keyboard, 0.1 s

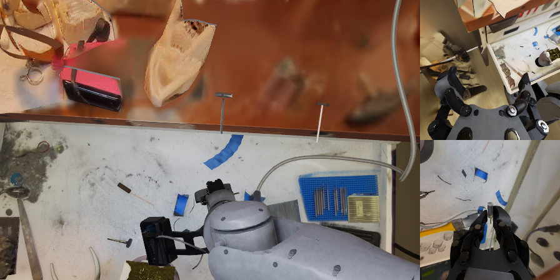R -76 867 82, -25 92 31, -18 -36 92, 11. L -623 641 4, 37 60 71, 89 0 -46, 121. Camera 998, -9 97 21, 100 9 0

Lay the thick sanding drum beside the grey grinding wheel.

R> a1 r10 s2 e4 j1 x11
